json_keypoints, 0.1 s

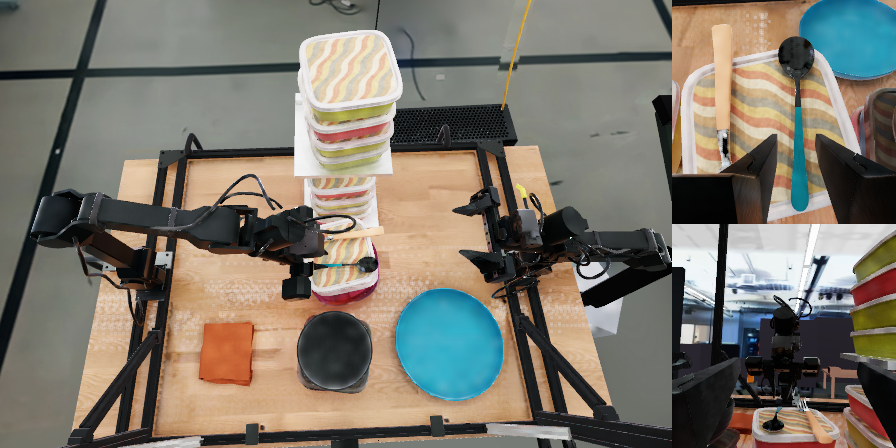R 3 -235 289, 0 94 35, 100 0 1, 80. L -16 34 196, -1 -68 -73, -100 4 -2, 25. Camera -256 16 968, 38 -2 -92, -4 -100 0
{"right": {"points": [3.3, -347.0, 247.6, -46.6, -234.4, 289.0, 53.2, -234.8, 289.9]}, "left": {"points": [-14.5, 115.6, 283.5, -38.3, 34.5, 195.4, 6.9, 32.7, 196.4]}}

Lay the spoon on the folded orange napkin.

{"right": {"points": [3.3, -347.0, 247.6, -46.5, -234.4, 289.0, 53.3, -234.8, 289.9]}, "left": {"points": [-16.2, 105.4, 286.1, -40.7, 26.5, 196.1, 4.6, 24.8, 196.7]}}
